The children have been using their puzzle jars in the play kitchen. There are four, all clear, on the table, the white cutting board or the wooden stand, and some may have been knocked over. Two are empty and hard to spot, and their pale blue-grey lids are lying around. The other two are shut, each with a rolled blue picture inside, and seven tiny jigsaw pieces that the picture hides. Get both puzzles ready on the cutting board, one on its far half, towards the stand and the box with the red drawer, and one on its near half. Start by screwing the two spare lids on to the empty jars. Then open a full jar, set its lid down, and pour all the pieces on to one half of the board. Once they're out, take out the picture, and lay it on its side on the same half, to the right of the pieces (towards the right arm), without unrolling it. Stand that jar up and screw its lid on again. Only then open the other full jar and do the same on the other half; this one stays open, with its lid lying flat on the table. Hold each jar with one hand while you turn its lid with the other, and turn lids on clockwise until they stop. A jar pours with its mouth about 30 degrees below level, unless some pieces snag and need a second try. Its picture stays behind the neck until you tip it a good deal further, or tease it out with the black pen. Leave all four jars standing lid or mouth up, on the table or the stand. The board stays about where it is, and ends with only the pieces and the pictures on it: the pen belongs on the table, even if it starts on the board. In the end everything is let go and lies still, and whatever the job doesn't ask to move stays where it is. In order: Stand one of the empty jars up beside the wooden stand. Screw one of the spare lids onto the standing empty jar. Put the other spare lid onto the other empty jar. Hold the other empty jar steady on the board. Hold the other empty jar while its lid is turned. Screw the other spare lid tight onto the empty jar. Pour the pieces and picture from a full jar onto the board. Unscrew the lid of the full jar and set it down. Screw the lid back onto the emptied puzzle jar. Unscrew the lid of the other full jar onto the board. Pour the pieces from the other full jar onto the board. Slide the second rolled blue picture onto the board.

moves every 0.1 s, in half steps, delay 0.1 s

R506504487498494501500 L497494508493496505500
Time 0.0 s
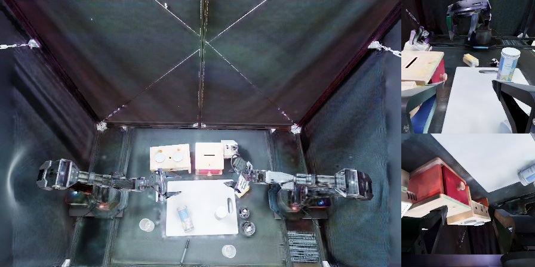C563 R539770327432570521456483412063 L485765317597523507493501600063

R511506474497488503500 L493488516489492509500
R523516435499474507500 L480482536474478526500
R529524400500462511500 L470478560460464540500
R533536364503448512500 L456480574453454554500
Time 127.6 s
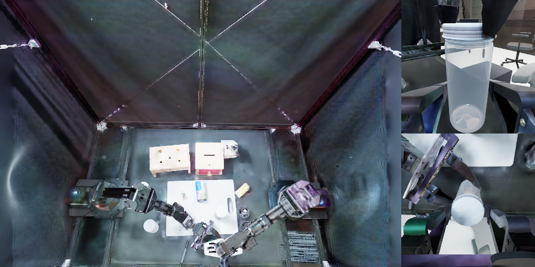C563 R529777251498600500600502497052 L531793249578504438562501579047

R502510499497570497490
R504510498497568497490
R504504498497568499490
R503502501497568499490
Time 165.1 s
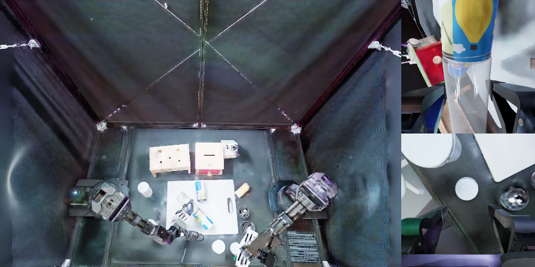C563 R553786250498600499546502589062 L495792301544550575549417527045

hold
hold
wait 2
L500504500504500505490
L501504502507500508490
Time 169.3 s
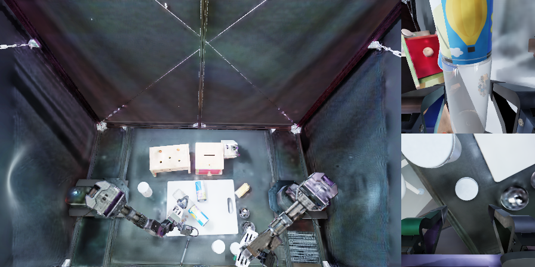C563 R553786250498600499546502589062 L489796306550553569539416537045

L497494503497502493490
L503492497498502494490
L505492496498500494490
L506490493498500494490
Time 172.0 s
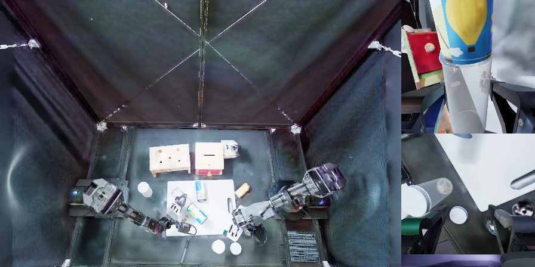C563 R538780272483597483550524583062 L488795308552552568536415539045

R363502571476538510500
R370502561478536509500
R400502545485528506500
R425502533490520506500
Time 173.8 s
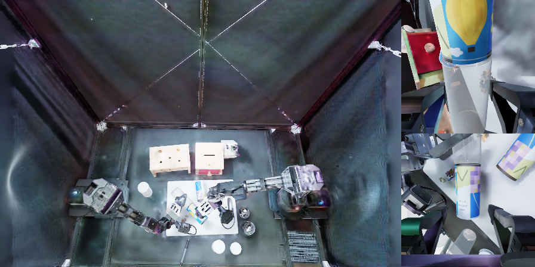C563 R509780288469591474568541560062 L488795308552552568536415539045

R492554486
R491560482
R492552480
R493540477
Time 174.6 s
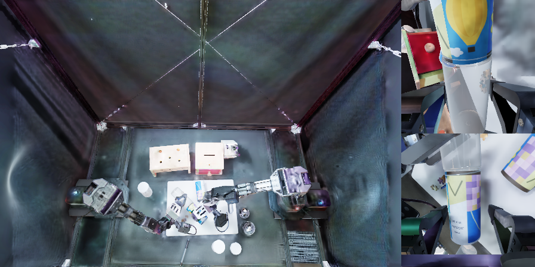C563 R505793286470592474570540559062 L488795308552552568536415539045

R502492488
R504494490
R504494490501496502495
R504494490501496502495
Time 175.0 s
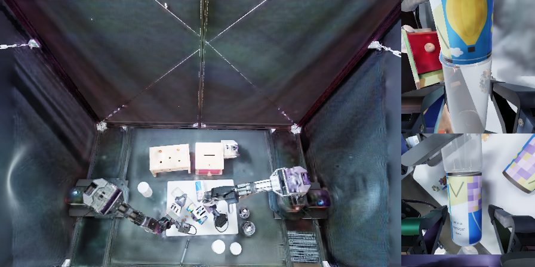C563 R504793286469591474570541559062 L488795308552552568536415539045

R504494490501496502492
R505494491501496502492
R505496496500498500492
R504500500500500500492
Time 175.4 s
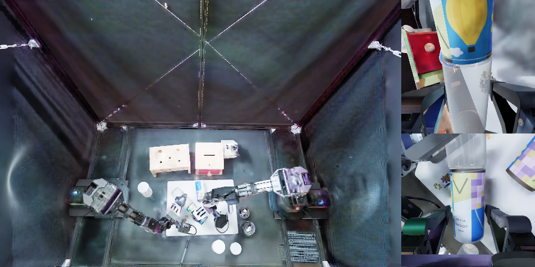C563 R505792285469591473569541560051 L488795308552552568536415539045

R503502501500500500492
R503502501500500500492
R502502499500500500492
R500500500500500500492
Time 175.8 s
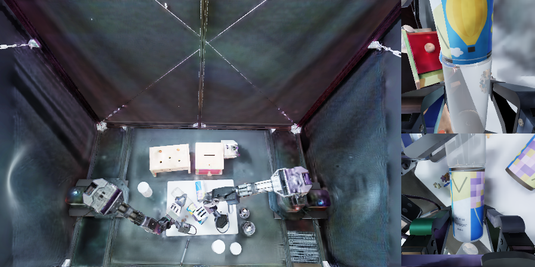C563 R505792285469591473569541560041 L488795308552552568536415539045

R500500500500500500492
R500502500499500498495
R500500500500500500495
R498500501500500500506
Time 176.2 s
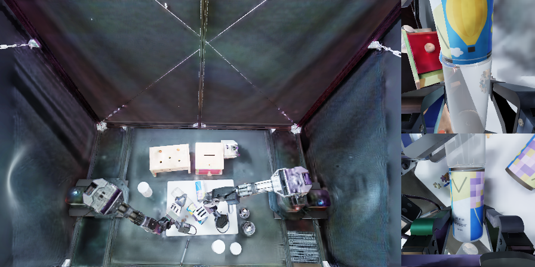C563 R505792285469591473569541560040 L488795308552552568536415539045

hold
R507498495
R514494488
R519492484
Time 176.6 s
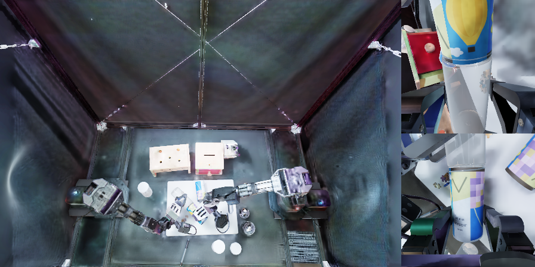C563 R505792285468591474569541560040 L488795308552552568536415539045

R523494478 L497502503
R524496475 L495506504
R527496470 L493508503
R522500474 L491510506
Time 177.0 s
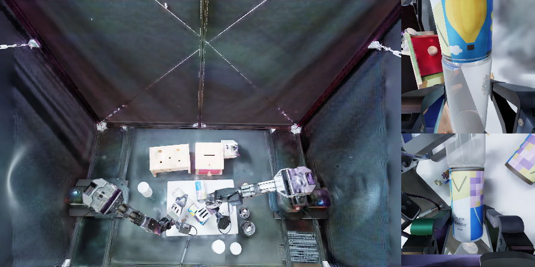C563 R507791284466591474568542560040 L490794307554552567534414539045

R518506475 L490508506
R516506476 L488510507
R516506476 L489510509
R517506478498498494500 L489508511
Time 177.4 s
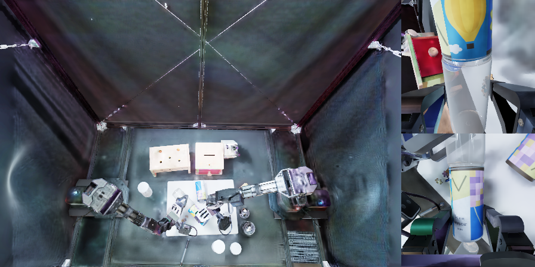C563 R507791283466591475568542560040 L490793306554552566534414539045

R518506480 L487508512
R515506479 L489508511
R515506479 L491508510
R515506479 L491508510
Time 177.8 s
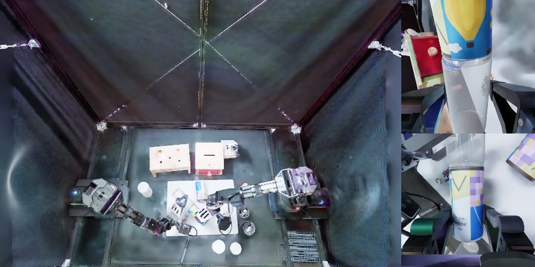C563 R507791283466591475568542560040 L490794306554552566534415539045

R515506479 L491506510
R512506487 L498502505
R499500507 L507496497
R493496516 L507498497
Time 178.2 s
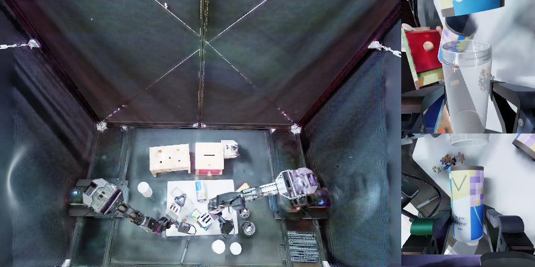C563 R510792278470591473568541561040 L487795308551553568536415539045

R493498514 L507496497
R494496511 L505496496
R496498506 L505498496
R497498503 L505498496
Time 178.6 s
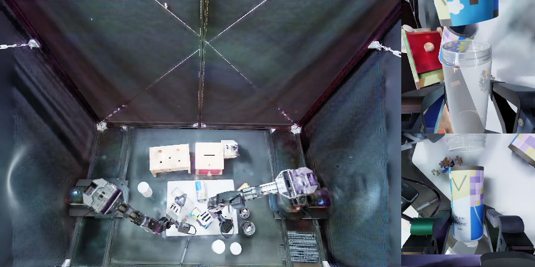C563 R510792280469591473569541560040 L488795308551552568536415538045

L503498497
L503498497
L503498497
R504498500506496500500 L503498497
R506496500513492499500
R519508499524486495500
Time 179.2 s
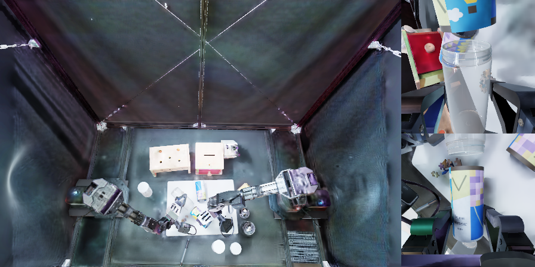C563 R510792281469592475568540561040 L488795308552552568536415538045

R529520492529480492500
R534528493532478489500
R538534493534478488500
R534544499530480490500
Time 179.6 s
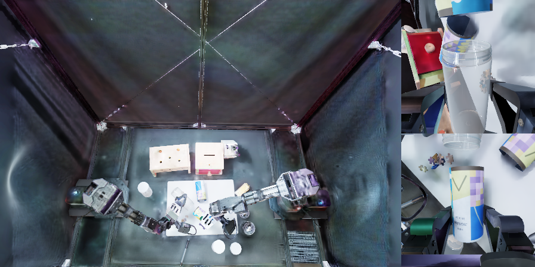C563 R514794281475596488563526573040 L488795308552552568536415539045

R532552498528480489500
R523548497518486491500
R516540496510492494500
R509530496505496496500
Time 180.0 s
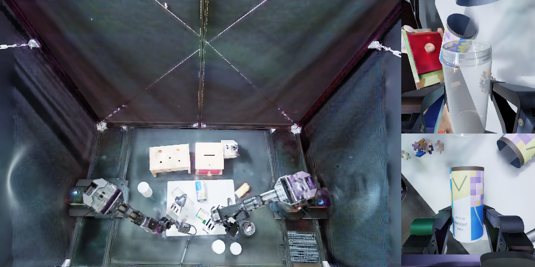C563 R518800282479598499558513581040 L488795308552552568536415539045

R507522495
R504512494502498499500
R501504493
R503504492500498500519
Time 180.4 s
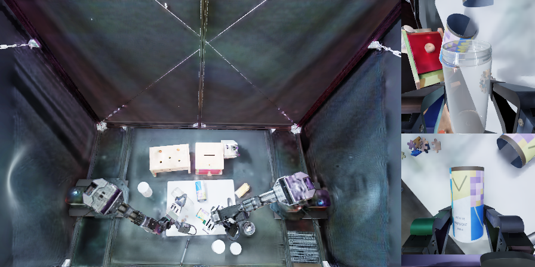C563 R518802282479598500558512581040 L488795308552552568536415539045

R504506494499496498519
R503504492500496500512
R506504493
R507506495
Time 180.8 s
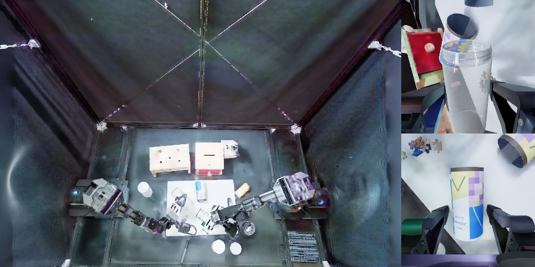C563 R518802282479598500558513581058 L488795308552552568536415539045

R505504496
R505504496
R501486493
R498470494501498502500
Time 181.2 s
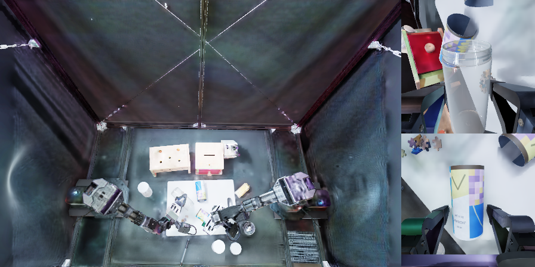C563 R518802281479598500557512581058 L488795308552552568536415539045

R499442498
R499420498
R502432499
R502452499500500500500
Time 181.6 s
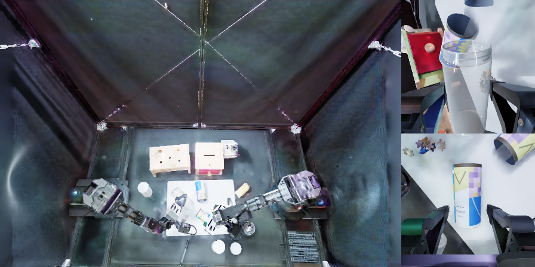C563 R520794281479598501557512581058 L488795308552552568536415539045

R499476498
R495486498
R492488497
R490488497
